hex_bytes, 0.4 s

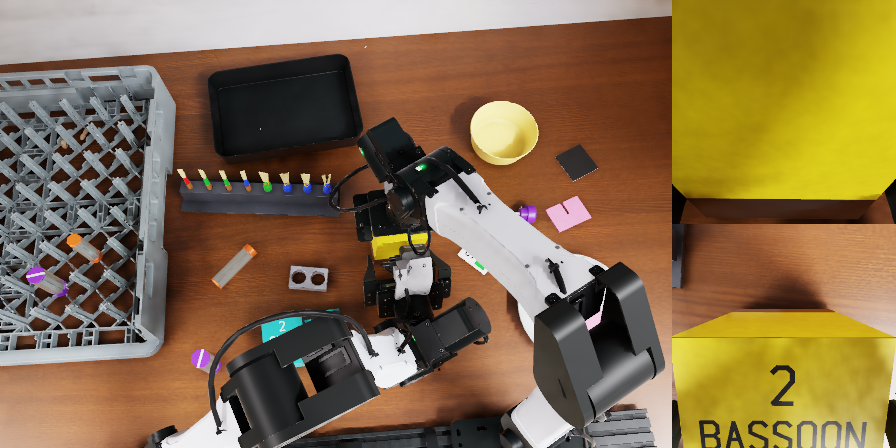R 86 809 320, -3 98 22, 99 0 14, 94. L 94 887 281, -13 37 92, 99 -1 15, 94. Camera 915, -1 93 36, 100 1 0

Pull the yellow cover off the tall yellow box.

80080484B8008008000007C87C484C81E80081B000
